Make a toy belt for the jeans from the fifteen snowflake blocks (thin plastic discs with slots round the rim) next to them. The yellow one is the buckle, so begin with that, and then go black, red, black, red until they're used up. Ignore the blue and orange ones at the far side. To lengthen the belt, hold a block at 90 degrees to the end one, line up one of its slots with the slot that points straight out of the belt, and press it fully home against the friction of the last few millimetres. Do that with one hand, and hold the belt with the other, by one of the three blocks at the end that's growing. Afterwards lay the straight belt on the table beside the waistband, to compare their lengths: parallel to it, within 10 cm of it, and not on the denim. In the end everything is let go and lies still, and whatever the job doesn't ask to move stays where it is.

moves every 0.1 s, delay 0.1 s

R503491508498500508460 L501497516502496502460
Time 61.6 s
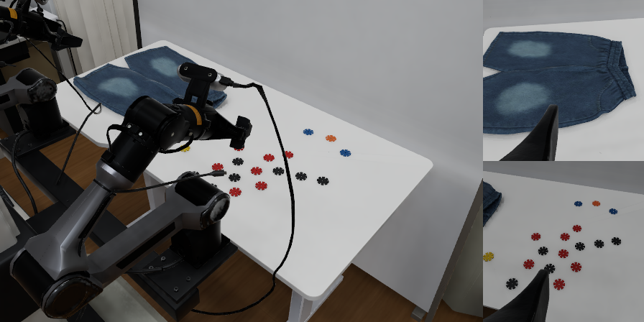C541 R491618413539553575589500454100 L389618508558554562571505430100

R506483517496501517460 L501493531505493505460
R512476537493503526466 L505490553510490509460
R516473553490505531485 L508488568513488512460
R515483570487507531495 L519491579517493516467
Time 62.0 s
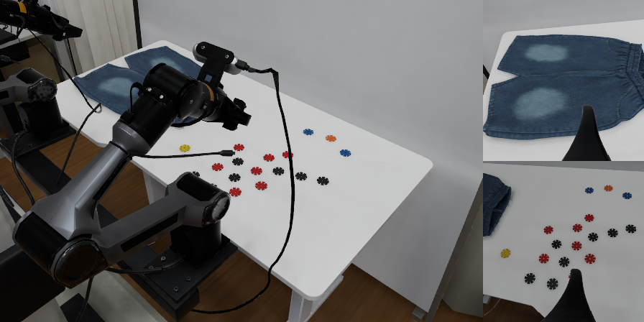C541 R493613420527566570587515453053 L389616519549554569575514435045

R510493583485509531500 L528494584520498519483
R505510587483511524500 L544508576519509519495
R500521587483510519500 L556520566516517519500
R489534583484509515500 L564538545510526515500
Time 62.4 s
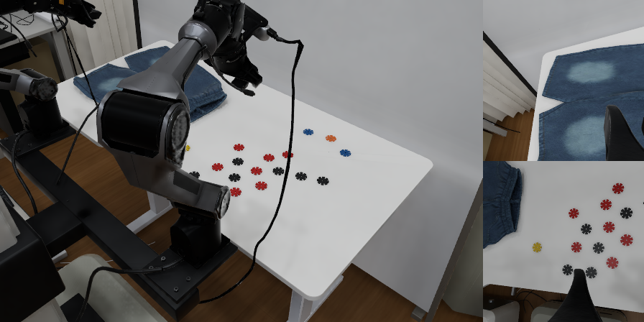C541 R495613446505585553573533440050 L399617545537550578569542441020

R484542579484509512500 L568550529504530512500
R477550571485509508500 L565561507497533508500
R472555565486508506500 L561567492492535505500
R467561556486508504500 L553571471485535501500
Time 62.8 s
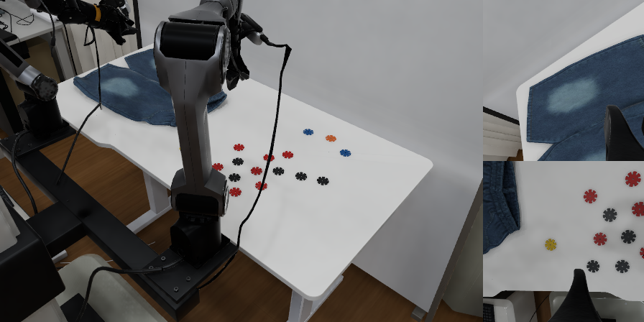C541 R488629471496594533562528427050 L420636554553556564538552424020

R465564551487507503500 L547571457480535499500
R462568542487507501500 L537566442474533496500
R461571536488507500500 L529561433470532494500
R460574527489506498500 L518550421464530492500
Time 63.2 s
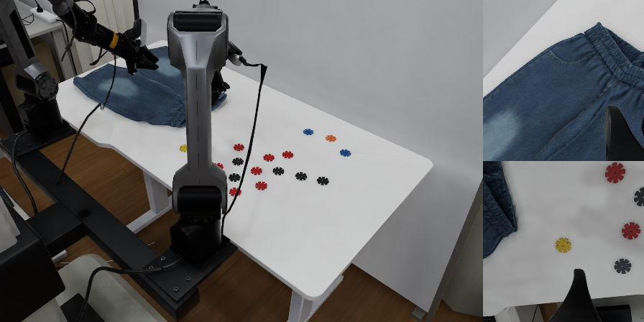C541 R475653486494599515555516418050 L435660541571566525504532405020

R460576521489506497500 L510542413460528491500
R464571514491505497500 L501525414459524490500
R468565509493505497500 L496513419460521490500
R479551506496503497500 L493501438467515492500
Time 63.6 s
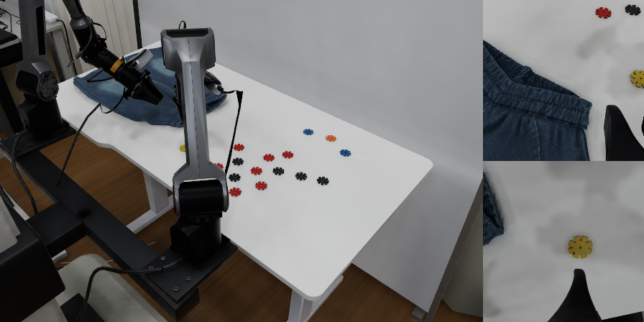C541 R462678491497600501550502414050 L438674514577559475475491404020

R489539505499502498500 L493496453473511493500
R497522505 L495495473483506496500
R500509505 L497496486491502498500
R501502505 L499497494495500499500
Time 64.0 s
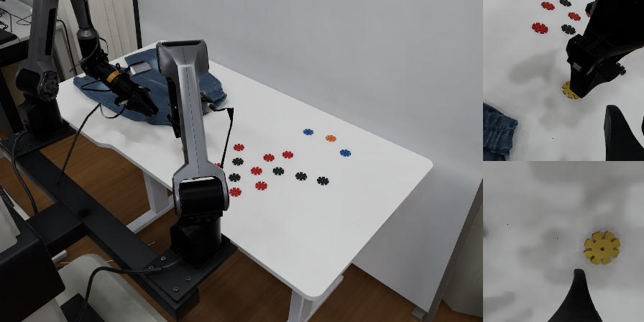C541 R458691491499600498548498412050 L436674501576544452463470412020

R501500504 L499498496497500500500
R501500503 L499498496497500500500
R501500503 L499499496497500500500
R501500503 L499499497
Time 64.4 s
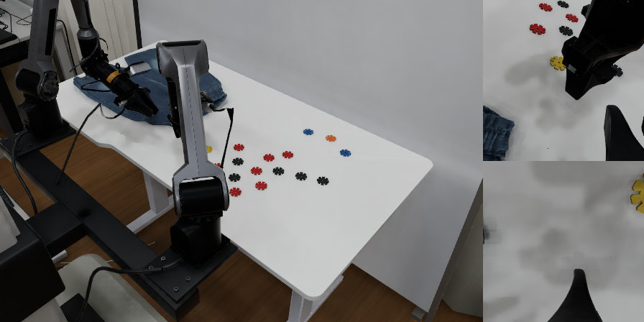C541 R458691491499600498548499412050 L436673500576543452463469413020

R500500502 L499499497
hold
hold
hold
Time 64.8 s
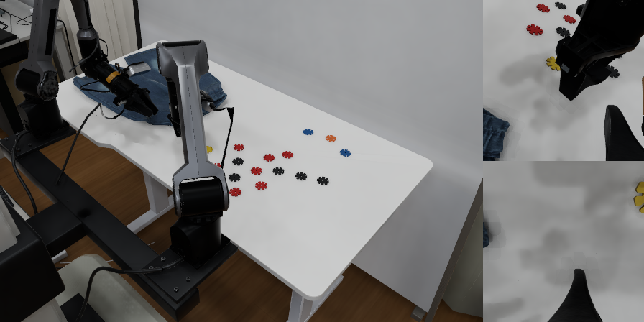C541 R458691492500600499548499412050 L436673500576542451462467413020

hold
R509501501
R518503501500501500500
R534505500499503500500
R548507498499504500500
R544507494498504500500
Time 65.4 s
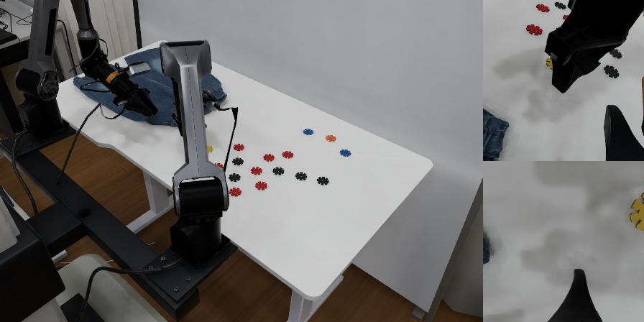C541 R463691493500600500547500412050 L436673500576542451462467413020

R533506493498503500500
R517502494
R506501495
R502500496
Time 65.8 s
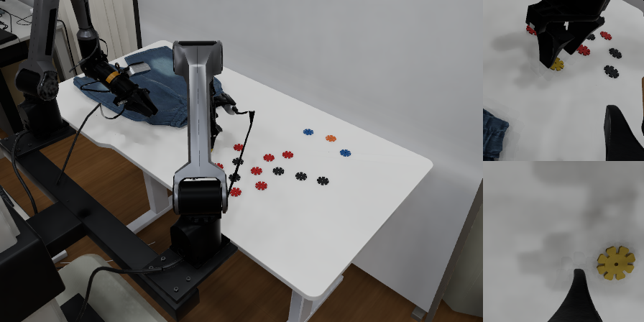C541 R474693492500600499543499410050 L436673500576542451462467413020

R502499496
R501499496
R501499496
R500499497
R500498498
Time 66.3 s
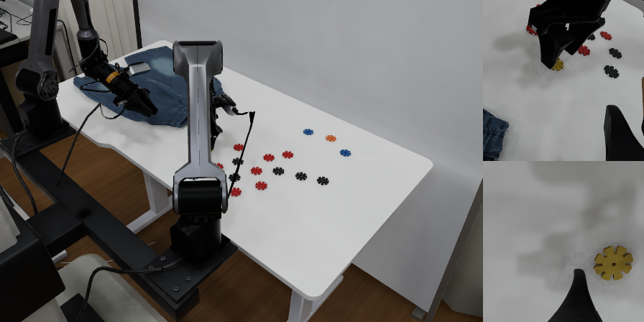C541 R474694491500600498544498410050 L436673500576542451462467413020

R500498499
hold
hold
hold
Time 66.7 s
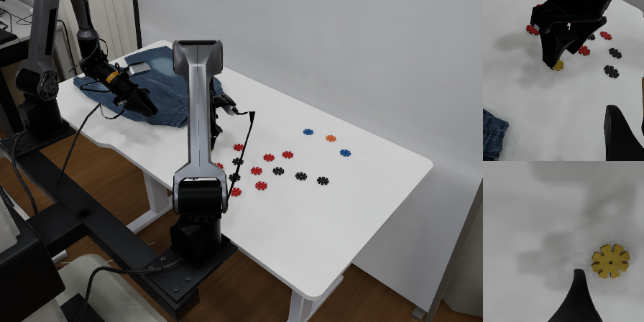C541 R474693491500600498544498410050 L436673500576542451462467413020

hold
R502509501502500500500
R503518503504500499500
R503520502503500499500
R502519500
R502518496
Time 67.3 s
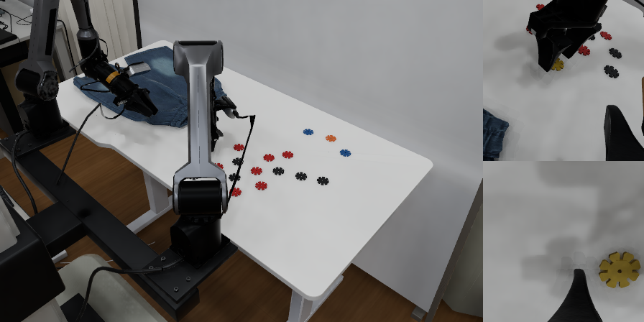C541 R474696492499600502544502410050 L436673499576542451462467413020

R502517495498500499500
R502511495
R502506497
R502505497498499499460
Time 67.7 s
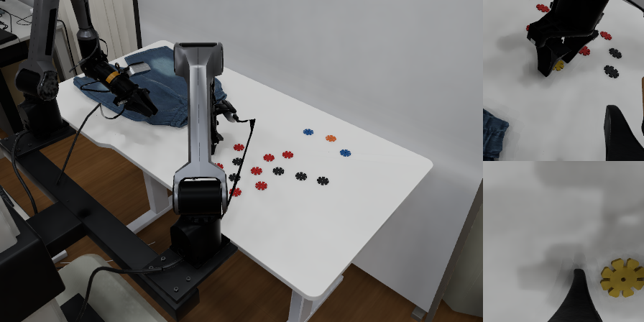C541 R474699492499600502544502410050 L436673499576542451462467413020

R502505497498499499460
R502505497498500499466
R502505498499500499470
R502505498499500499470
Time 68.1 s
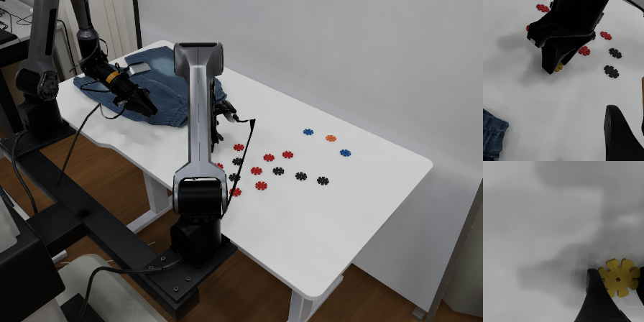C541 R474699492499600502544502410031 L436673499576542451462467413020

R502505498499500499470
R502496498
R502486499
R502472497499500501490 L517502502495494504500
R502459496500501503490 L535504503491488508500
R508457488504507516490 L559503499483479513500
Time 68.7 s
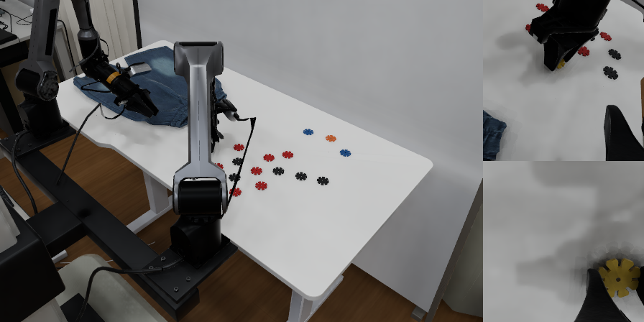C541 R475695491500600500544500410031 L438673499576542451465463414020

R512463477507513529490 L576502497477473515500
R526470474515522533490 L586496483469467516500
R538471479523530530490 L590491471463464515500
R547473483526534518490 L579489461462467513500
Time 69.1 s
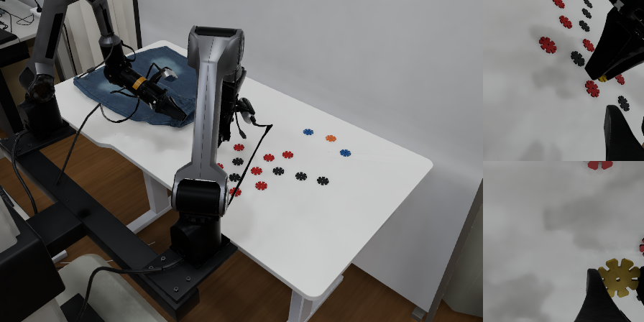C541 R481685482472596510525517405031 L462673493581543460496437423020

R553475484524535508490 L568489458464471510500
R532479489516526501490 L552497469476481507500
R508481495510516498490 L541504481487488504500
R496486500505508499490 L525505493496494502500
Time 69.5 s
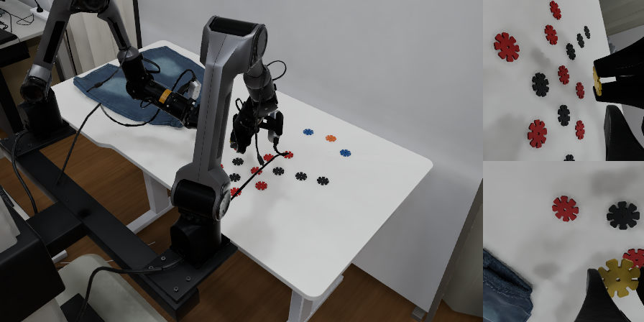C541 R495678476472587541487539409031 L483671479586540469522415452020

R495491502503503499490 L513503499499496501500
R497493503 L507500502
R498494502 L506499502
R498494502 L505498501
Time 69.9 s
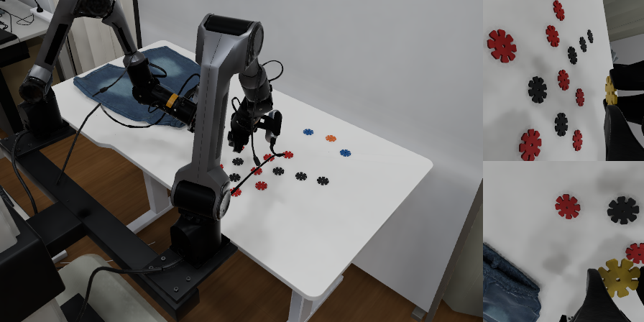C541 R495677476474586543484540410031 L486673478586541470525414455020

R498495502 L505498501
R499496502 L504499500
R500497501 L503499500
R500499501
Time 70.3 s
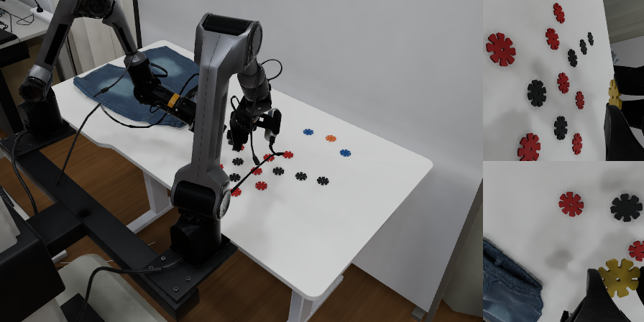C541 R494676476475586545484542411031 L487673478587541471526414455020

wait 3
L501501499499500500500
L502503497498500500500
L505505496
L509505495
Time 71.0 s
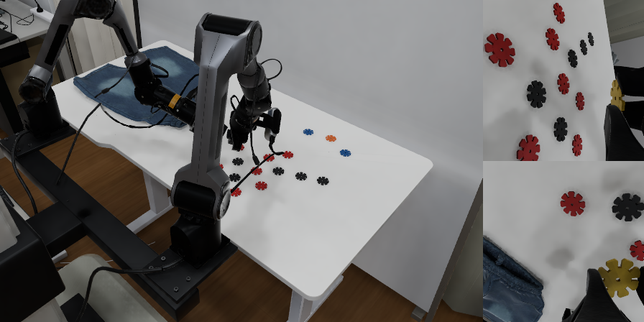C541 R494675476475586545484542411031 L488673478586541471526414455020

L511504496
L511504497
L509504497
L507504498
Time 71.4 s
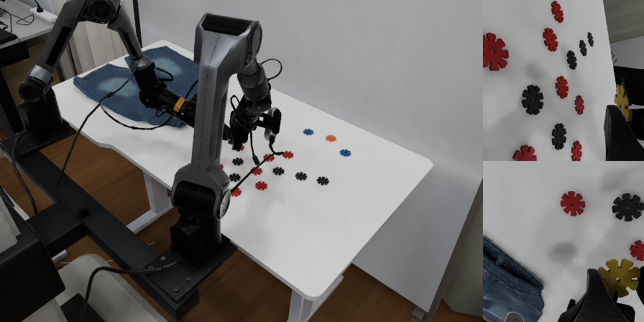C541 R494675476475586545484542411031 L491675476587540471525414456020

L504503499
L501502500
hold
hold
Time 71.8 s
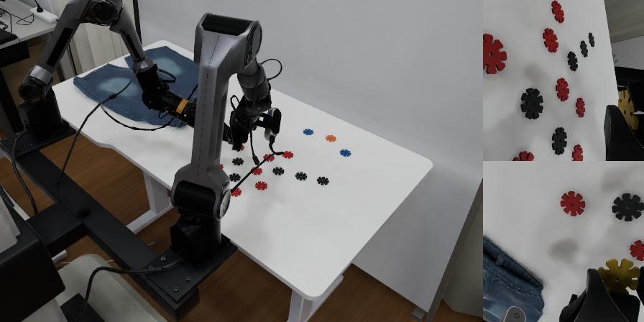C541 R494675476475586545484542411031 L493676476587540471525414456020

hold
L500500500499500500480
L500500500499500500480
L500500500500500500493
hold
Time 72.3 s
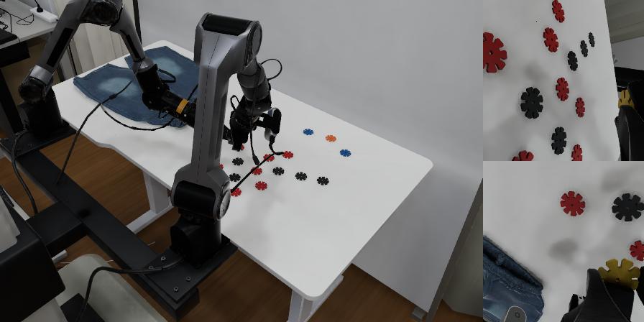C541 R494676476475586545484542411031 L493676476587540471526414456002

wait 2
R500499499500500500520
R500499499500500500520
R513494495500500500516
R527489490
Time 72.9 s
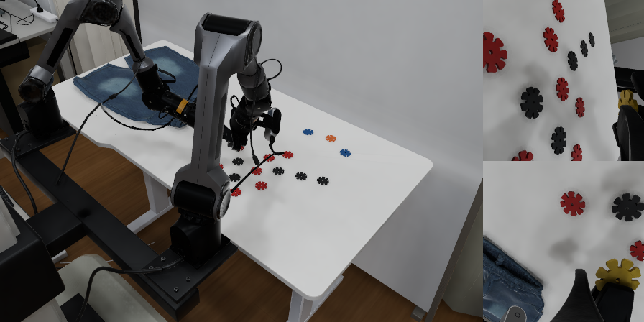C541 R494675476475586545484542411049 L493676476587540471526414457002

R526497491494499502500 L496500501505503499499
R519507496488497503500 L491500502509506497499
R501517499480499502500 L484500504515511495499
R487525497473500500500 L478499504519515493499
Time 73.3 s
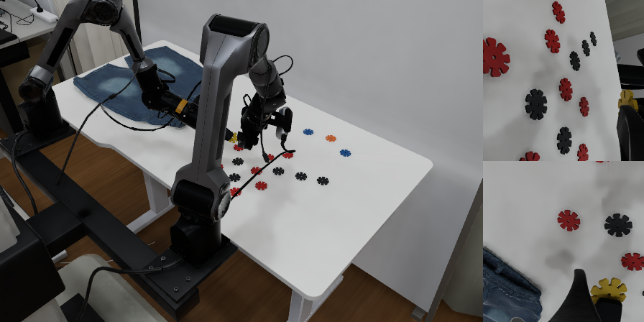C541 R501675475473588539484536408050 L491677476586542471523416450002

R484526498471503493500 L474495503523519490499
R487524500472506487500 L471491501525521487499
R497522504477509482500 L472489499523521487499
R504520507483510479500 L473489498521520487499
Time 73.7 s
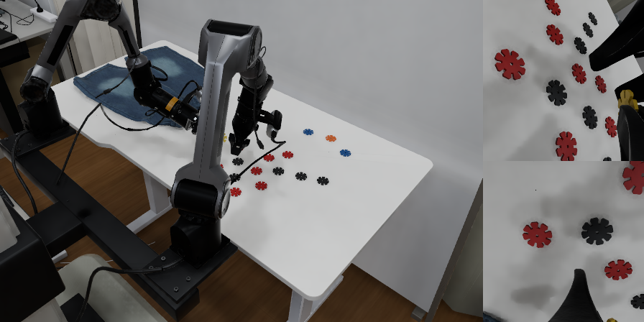C541 R496684475481598511483508402050 L483678478583543464505431428002

R506522506489507484500 L479489497515516489499
R506525503494505489500 L483490496511512491499
R504518501497502495500 L490491496506507494499
R505509501499501497500 L494491497502504496499
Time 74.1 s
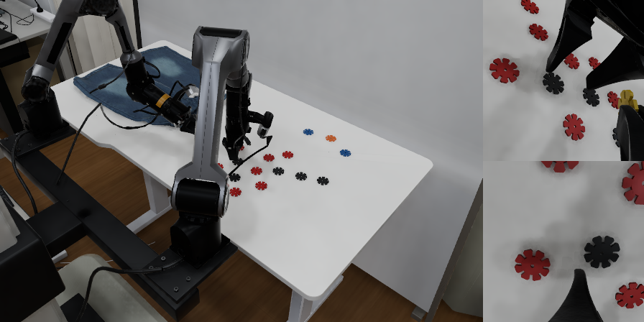C541 R496691476497600499477499403050 L476677478580543457486445418002

R505502503 L497492499500502497499
R505500503 L498492499499501497499
R504500503 L499493499
R504500503 L498493499
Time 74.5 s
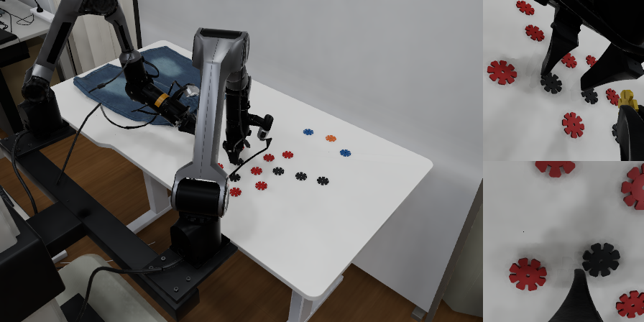C541 R496692476498600498477498403050 L475676477580542457483446417002

R503500502 L499494499
R502501501 L499496500
L500498500
hold
